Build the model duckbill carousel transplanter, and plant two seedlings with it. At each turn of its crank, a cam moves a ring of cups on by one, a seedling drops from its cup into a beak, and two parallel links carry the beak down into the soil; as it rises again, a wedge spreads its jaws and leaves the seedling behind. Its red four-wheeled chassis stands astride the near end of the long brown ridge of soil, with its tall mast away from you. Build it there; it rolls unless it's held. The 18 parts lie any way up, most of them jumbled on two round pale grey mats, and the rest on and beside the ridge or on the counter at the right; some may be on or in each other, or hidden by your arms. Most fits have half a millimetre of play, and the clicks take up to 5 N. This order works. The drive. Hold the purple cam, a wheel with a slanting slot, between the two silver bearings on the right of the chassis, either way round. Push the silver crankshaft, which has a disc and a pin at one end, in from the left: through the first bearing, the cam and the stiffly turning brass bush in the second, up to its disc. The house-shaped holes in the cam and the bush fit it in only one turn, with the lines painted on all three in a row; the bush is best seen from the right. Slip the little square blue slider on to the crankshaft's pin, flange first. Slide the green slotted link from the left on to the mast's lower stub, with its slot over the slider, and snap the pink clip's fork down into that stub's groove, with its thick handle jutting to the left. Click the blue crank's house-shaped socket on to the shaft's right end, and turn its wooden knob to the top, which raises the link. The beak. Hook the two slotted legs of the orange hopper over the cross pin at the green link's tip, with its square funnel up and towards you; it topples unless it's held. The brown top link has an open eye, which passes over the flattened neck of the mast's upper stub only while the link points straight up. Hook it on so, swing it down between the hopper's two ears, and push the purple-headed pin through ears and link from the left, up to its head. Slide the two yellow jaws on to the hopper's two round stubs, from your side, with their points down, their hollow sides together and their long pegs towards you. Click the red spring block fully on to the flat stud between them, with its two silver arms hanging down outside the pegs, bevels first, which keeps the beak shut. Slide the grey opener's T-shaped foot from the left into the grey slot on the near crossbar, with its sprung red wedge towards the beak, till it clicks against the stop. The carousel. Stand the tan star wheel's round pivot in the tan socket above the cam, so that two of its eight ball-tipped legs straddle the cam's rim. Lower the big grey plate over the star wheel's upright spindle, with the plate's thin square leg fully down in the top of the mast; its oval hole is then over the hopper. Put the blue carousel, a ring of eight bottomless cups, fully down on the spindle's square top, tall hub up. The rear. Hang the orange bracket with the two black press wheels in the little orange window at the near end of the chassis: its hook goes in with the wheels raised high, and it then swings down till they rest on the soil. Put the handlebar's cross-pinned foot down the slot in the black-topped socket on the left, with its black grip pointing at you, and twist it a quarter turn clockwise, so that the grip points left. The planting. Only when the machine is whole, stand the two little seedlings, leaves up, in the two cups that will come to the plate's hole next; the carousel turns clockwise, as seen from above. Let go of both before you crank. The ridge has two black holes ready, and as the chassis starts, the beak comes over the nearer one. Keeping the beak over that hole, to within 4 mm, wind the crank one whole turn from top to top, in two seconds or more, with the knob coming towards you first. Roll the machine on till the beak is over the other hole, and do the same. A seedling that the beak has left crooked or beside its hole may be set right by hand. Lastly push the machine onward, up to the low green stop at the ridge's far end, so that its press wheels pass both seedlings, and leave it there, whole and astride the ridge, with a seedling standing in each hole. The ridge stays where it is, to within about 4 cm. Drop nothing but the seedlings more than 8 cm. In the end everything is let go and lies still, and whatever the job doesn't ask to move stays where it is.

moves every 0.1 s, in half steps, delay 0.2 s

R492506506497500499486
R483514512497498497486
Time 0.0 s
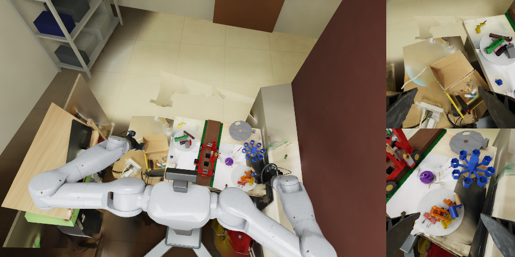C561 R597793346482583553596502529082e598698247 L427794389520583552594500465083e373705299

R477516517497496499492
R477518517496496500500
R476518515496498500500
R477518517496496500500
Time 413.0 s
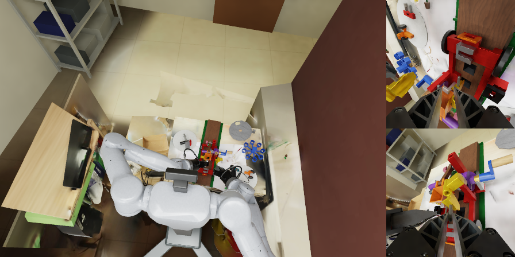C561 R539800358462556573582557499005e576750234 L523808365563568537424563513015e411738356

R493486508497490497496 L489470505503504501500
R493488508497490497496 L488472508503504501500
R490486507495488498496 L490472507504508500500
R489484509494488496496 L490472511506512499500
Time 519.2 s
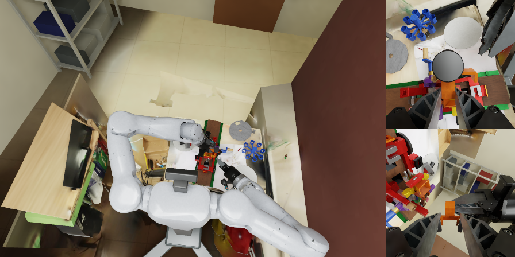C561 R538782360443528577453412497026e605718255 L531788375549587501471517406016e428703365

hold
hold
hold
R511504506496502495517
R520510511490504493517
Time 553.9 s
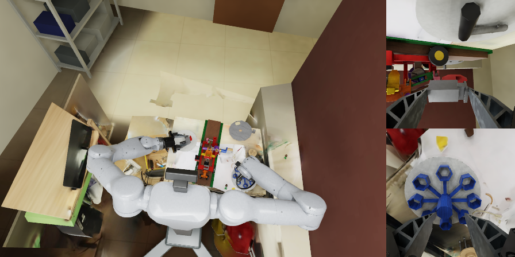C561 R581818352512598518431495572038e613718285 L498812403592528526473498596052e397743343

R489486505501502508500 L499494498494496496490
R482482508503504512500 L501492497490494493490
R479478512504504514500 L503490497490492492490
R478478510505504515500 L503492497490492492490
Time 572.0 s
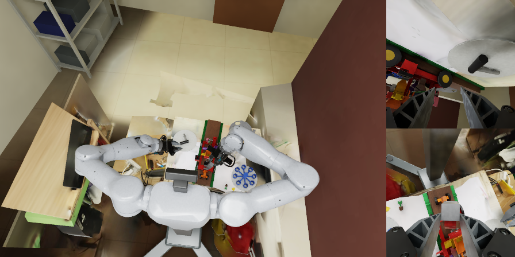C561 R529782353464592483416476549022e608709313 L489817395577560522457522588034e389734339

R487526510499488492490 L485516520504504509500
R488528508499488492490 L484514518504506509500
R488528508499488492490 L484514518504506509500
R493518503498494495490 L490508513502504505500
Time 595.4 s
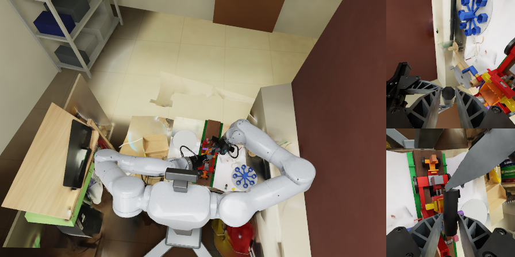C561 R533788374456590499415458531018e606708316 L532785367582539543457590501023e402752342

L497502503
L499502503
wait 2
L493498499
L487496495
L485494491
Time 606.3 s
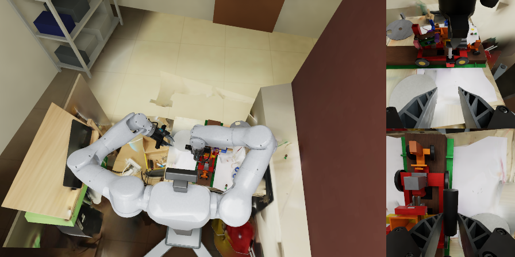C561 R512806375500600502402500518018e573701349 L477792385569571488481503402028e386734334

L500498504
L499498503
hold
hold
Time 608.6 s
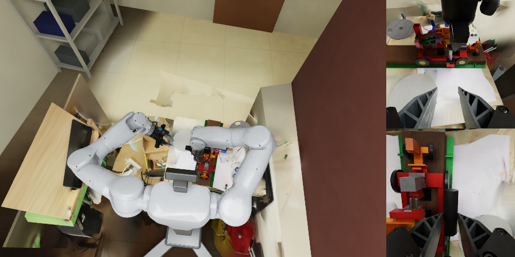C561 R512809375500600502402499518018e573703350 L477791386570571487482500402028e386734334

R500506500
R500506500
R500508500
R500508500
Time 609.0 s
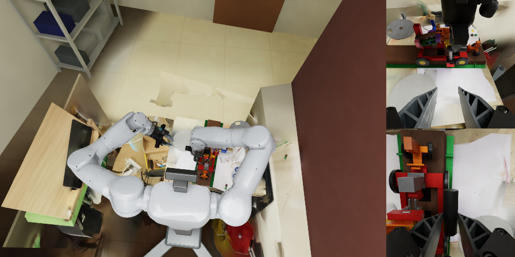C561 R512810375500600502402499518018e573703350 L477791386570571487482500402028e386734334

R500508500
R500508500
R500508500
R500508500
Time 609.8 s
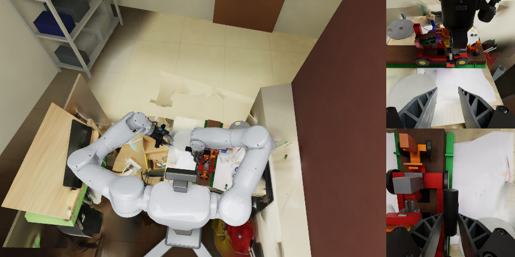C561 R512812375500600502402499518018e572705351 L477791386570571487482500402028e386734334

R500508500
R500508500
R500508500
R500508500
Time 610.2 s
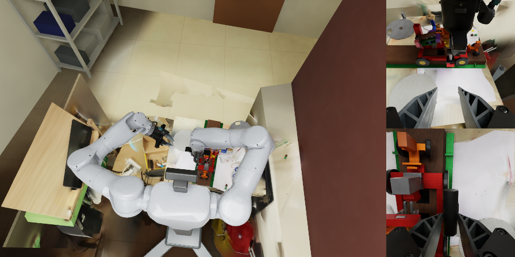C561 R512813375500600502402499518018e572705351 L477791386570571487482500402028e386734334

R500506500
R500504500
R500500500
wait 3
R498500501500508500490
R498500501500518500490
R498500501500528500490
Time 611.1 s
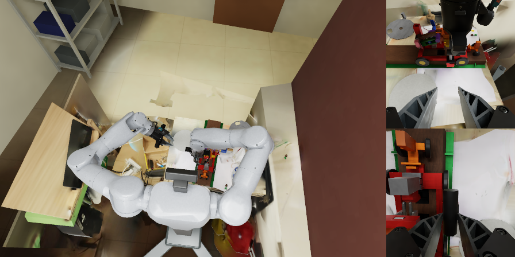C561 R512814375500600502402499519018e572706351 L477791386570571487482500402028e386734334

R496500502500534500490
R496502502500536500490
R496504502500536500490
R496504502498536501490
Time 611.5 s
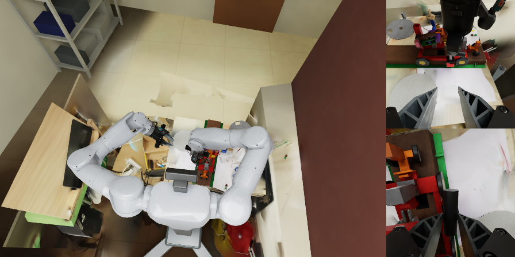C561 R512814375500600502408499539018e572707351 L477791386570571487482500402028e386734334

R495504502498536501490
R496504502500536500490
R496504502500536500490
R496504502498538501490e498504501
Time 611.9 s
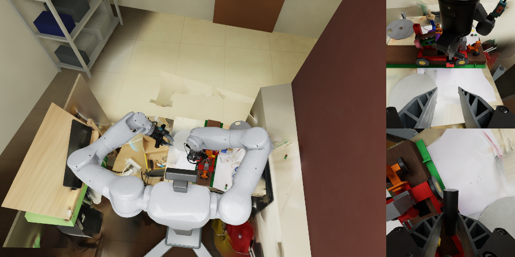C561 R511814375501600502422500563018e572709351 L477791386570571487482500402028e386734334

R496504502499538503490e500506500
R496504502501534502490
R496504502500536500490
R496504502498536501490
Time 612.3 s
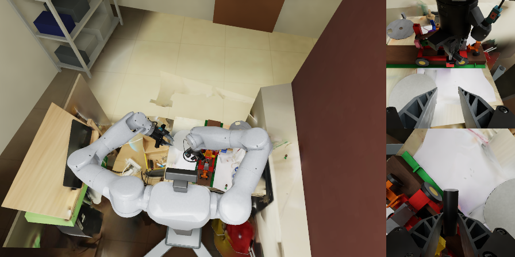C561 R510814376501600502442499582018e572711351 L477791386570571487482500402028e386734334

R496504502498536501490
R496506502500536500490
R496506502501536502490
R497504503499536503490e504512498
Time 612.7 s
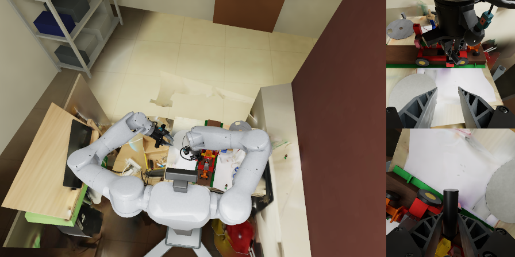C561 R510814377502600501466499594018e574714351 L477791386570571487482500402028e386734334

R499504503498538501490e502508499
R501502502500536500490
R501502502500536500490
R499502503498536501490
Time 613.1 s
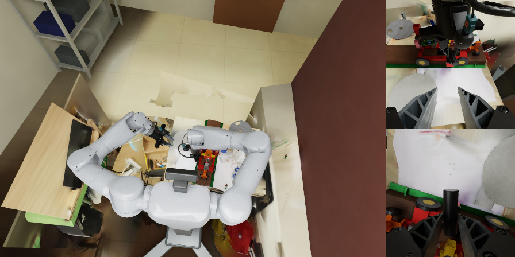C561 R510814378501600501494499600018e574716350 L477791386570571487482500402028e386734334

R502500505501532497490
R502500504502518499490
hold
hold
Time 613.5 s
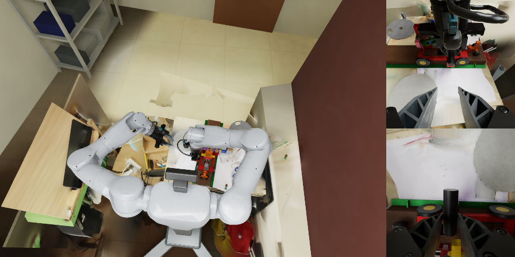C561 R510814378501600500519500598018e572712351 L477791386570571487482500402028e386734334

hold
R501502502500500500514
R501502502500500500513
R501500502500500500510
hold
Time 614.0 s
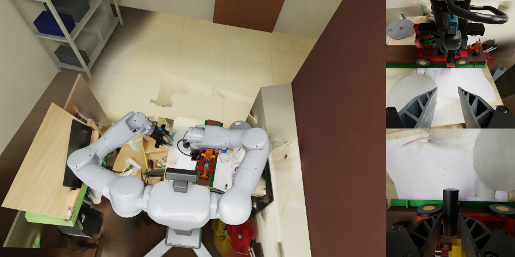C561 R510814378501600500520500598024e572711351 L477791386570571487482500402028e386734334

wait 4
R516482497
R534464493
R552438494e528418470
R560420497501500502500e528396459
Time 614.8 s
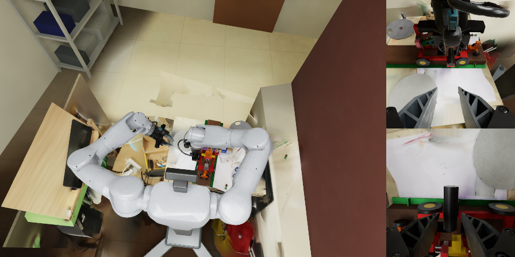C561 R512812377501600500519500598029e574708350 L477791386570571487482500402028e386734334

R580418512505494502500
R592428520504492505500
R573458516e525442454
R547482512501500502500e506460473
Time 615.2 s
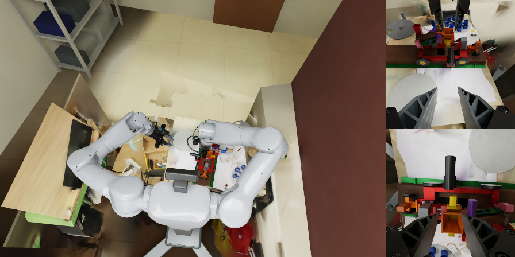C561 R524798377498600500515500599029e580693342 L477791386570571487482500402028e386734334

R536496506
R533496505501498502500
R530496504
R530498504501500502500
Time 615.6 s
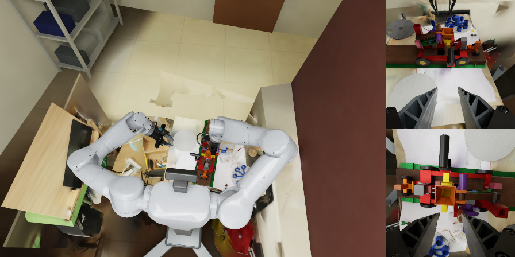C561 R534794379496600500513500599029e583685336 L477791386570571487482500402028e386734334

R531498506501498502500
R530498504e507490486
R530498504501500502500
R530500504499498503500
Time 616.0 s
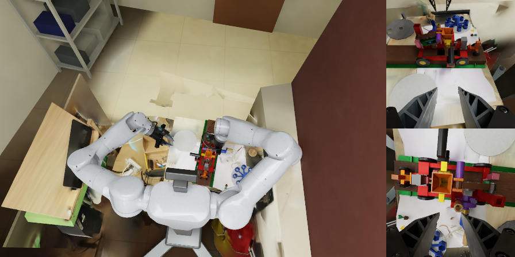C561 R539794380495600501511500599029e586685333 L477791386570571487482500402028e386734334

R533500505
R533502505501500502500
R530502504502498504500
R532502503
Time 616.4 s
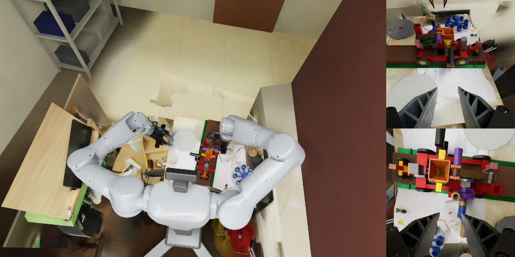C561 R544794381494600500509501600029e587684331 L477791386570571487482500402028e386734334

R533500505499500503500
R528500505
R528502505501500502500
R530504504501498502500
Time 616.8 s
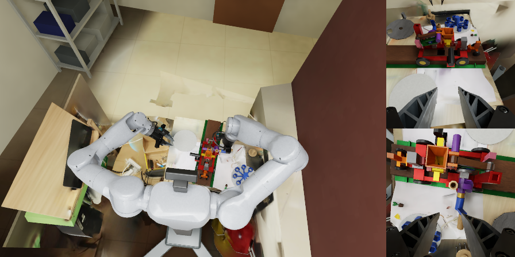C561 R551794382491600500507500600029e590684328 L477791386570571487482500402028e386734334

R532504503499498503500
R532502503
R532502503501500502500
R530504504502498504500
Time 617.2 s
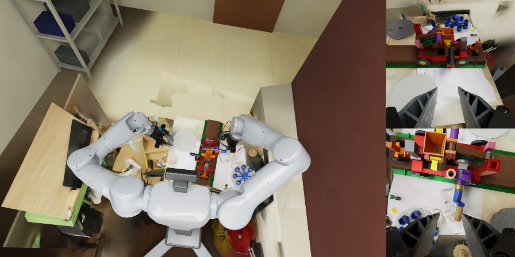C561 R556794383490599500505500600029e592685327 L477791386570571487482500402028e386734334

R530504504
R530504504499500503500
R529504502
R531504501501498502500
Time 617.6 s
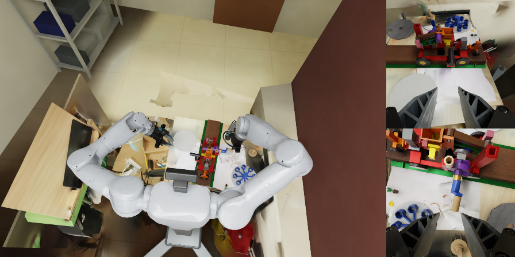C561 R562795384488599501503500600029e594686325 L477791386570571487482500402028e386734334

R531506501
R532506503499500503500
R530506504499498503500
R531508501
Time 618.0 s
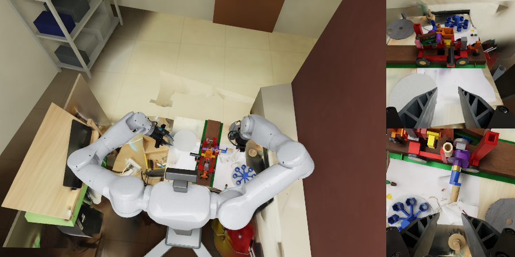C561 R568795385487599501501499600029e595687324 L477791386570571487482500402028e386734334

R530508500499500503500
R529506500499498503500
R530508500
R531510501499500503500
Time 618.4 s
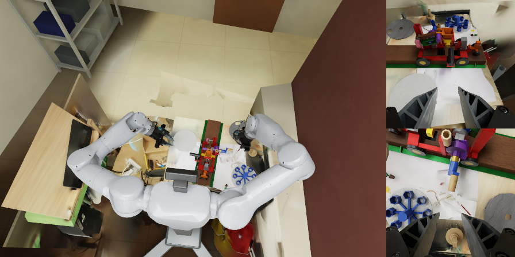C561 R573795386485599501499499600029e596688323 L477791386570571487482500402028e386734334

R530510500500498504500
R531510501
R530510500499500503500e500506504
R530512500
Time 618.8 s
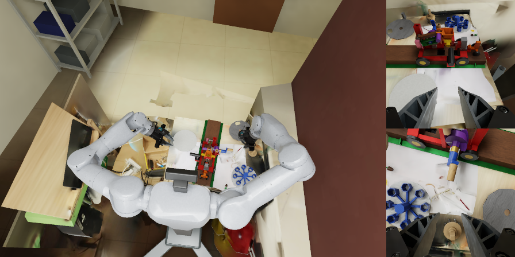C561 R579796387483599501497498600029e598690323 L477791386570571487482500402028e386734334

R531510501498498501500
R527510501
R529512500498498501500
R529516500
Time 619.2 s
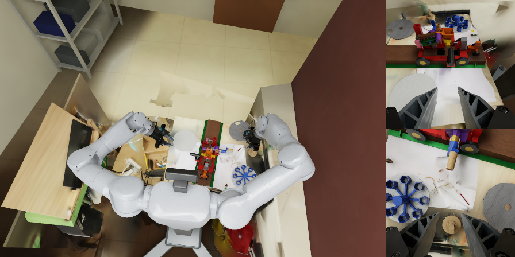C561 R585797388482598501495499600029e598691323 L477791386570571487482500402028e386734334

R529518500499498503500
R526518499
R527516501499498503500
R527516501
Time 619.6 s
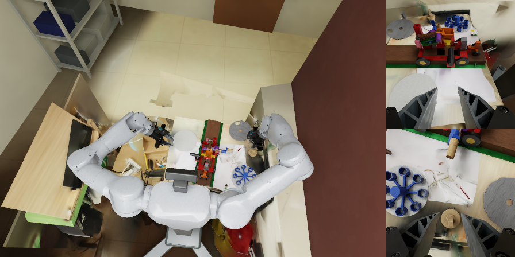C561 R590800389480598500493499600029e598694325 L477791386570571487482500402028e386734334

R529516500
R524516500499498503500
R518518501
R513522501
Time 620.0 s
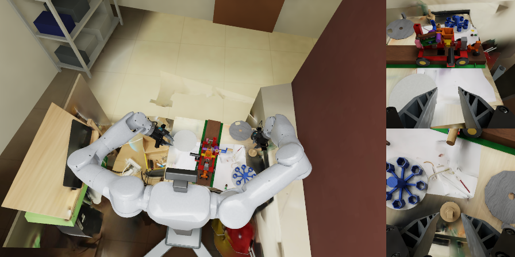C561 R596802389479598500491499600029e598697326 L477791386570571487482500402028e386734334

R508522499
R506520499
R507516501
R507516501501500502500
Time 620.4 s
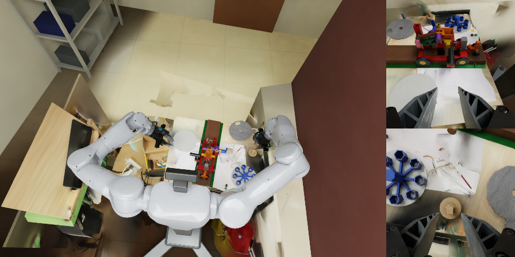C561 R599805389479598499491499600029e598700328 L477791386570571487482500402028e386734334

R504514500
R504514498
R504512500
R504512500
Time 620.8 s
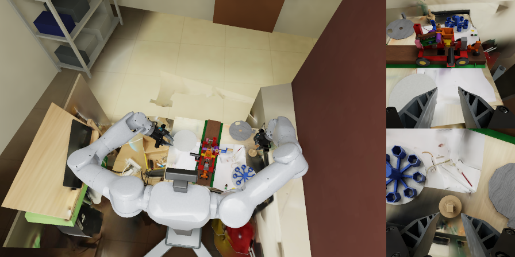C561 R600808390478598499490499600029e598701329 L477791386570571487482500402028e386734334

R503510501
R502510499501498502500
R500508500
R502508499
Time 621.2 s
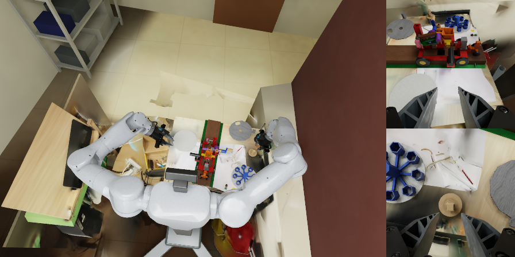C561 R601809390478598499490498599029e597703329 L477791386570571487482500402028e386734334

R503508501
R503508501
R502508499
R500508500
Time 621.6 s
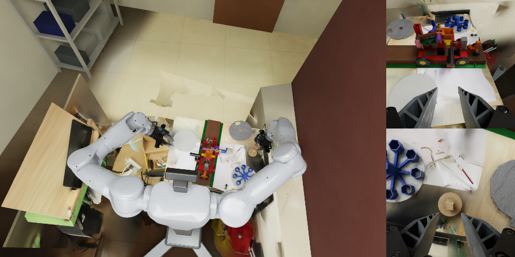C561 R602811390478597499489498599029e597704330 L477791386570571487482500402028e386734334

R500508500
R501508502
R503508501
R502508499
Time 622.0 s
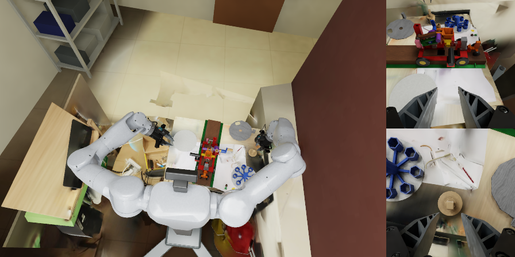C561 R603812390478597499489498599029e597705330 L477791386570571487482500402028e386734334

R500508500
R500506500
hold
hold
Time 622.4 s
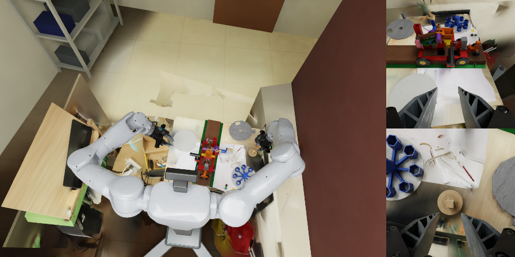C561 R603813390478597499489498599029e597706331 L477791386570571487482500402028e386734334

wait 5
R497508499498500501500
R496516500
R496520500496500502500
R496520500
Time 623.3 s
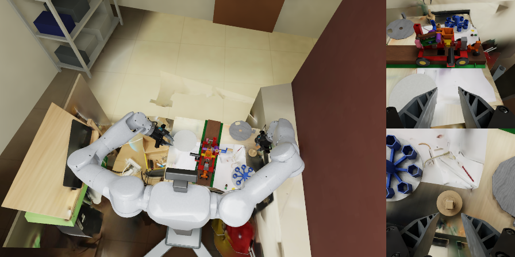C561 R603814390477597499490498599029e597707331 L477791386570571487482500402028e386734334

R497518497
R497512497
R497510499
R498512501
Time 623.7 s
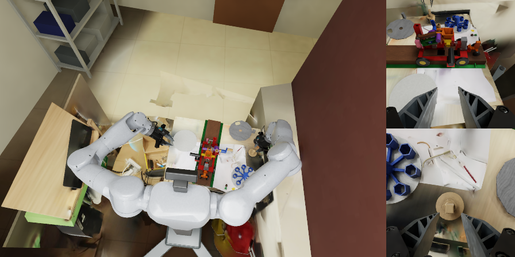C561 R602817390476597498490500599029e596709333 L477791386570571487482500402028e386734334

R497512499498500501500
R497510499
R497510499
R497508499
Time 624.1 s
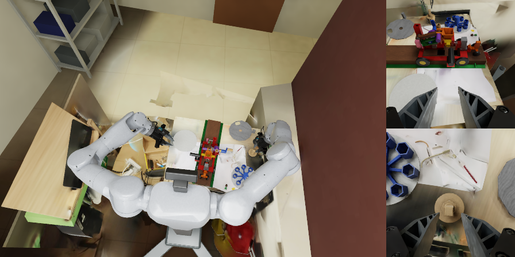C561 R602819390476597498490500599029e595711334 L477791386570571487482500402028e386734334

R497508499
R497506499
R497506499
R498506501
